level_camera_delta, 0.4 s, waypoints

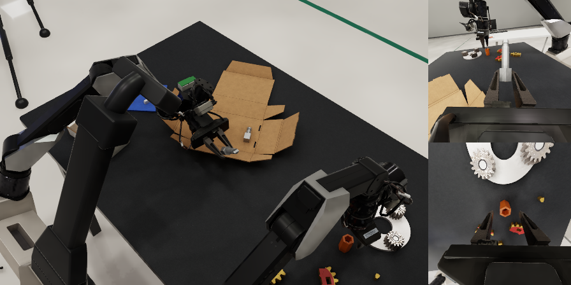R 329 895 479, 14 99 6, 44 0 -90, 55. L 31 850 700, 57 1 -82, -82 9 -57, 22. Camera 964, 0 76 65, 100 0 0

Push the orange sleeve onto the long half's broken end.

R494509498500500501501 L500500500500500500478
